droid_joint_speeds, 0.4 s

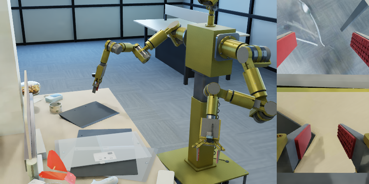R joints -35 88 -135 60 20 -95 -110, 672 -376 96, 26 -18 -95, -57 -82 0, 44. L joints -95 -48 109 -120 -12 101 -80, 456 672 53, 31 40 -86, 80 -60 1, 82. Torso joints 173. Base. Camera 1275 1728 872, -38 -86 -34, -91 41 0

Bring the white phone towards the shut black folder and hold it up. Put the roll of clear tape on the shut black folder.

[0.00, 0.00, 0.00, 0.00, 0.00, 0.00, 0.00, 0.44, 0.00, 0.00, 0.00, 0.00, 0.00, 0.00, 0.00, 0.00, 0.000, 0.047, -0.013, 0.014]
